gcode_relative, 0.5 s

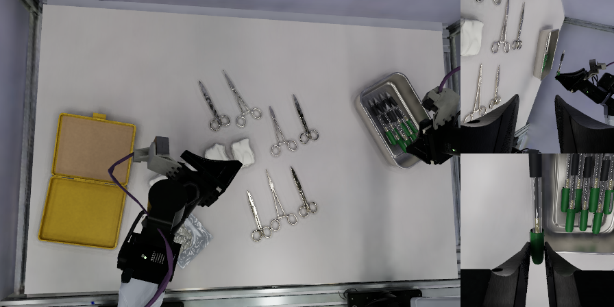R 397 -333 129, 31 25 -92, 49 -87 -8, 15. L 340 117 192, 70 -56 -45, 34 -30 89, 39. Camera 303 199 850, 10 -13 -99, -1 -99 13

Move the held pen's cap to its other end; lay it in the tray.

T1 G91 G1 X2.8 Y-16.5 Z-14.2 A-0.9 B-0.6 C-0.2 S0.0
T2 G91 G1 X0.9 Y1.0 Z1.9 A-0.1 B-0.3 C0.1 S40.1
